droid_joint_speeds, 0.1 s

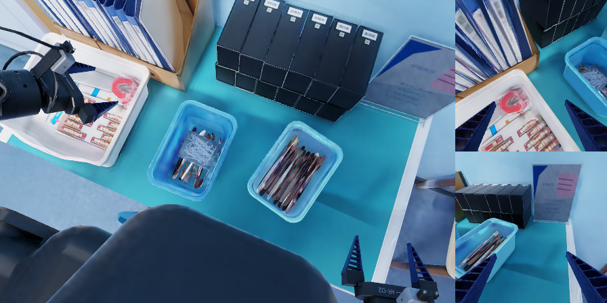R joints 65 -44 -11 -138 5 -15 -47, 240 -314 228, 93 25 -27, 25 -97 -1, 103. L joints 19 45 36 -118 85 69 130, 335 376 209, 65 -40 -65, -53 -85 -1, 103. Camera 150 -14 884, 22 9 -97, 38 -92 0

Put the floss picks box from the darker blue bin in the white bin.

[0.00, 0.00, 0.00, 0.00, 0.00, 0.00, 0.00, 0.00, -0.49, 0.48, -0.76, -0.20, -0.18, 0.31, -0.02, 0.00]
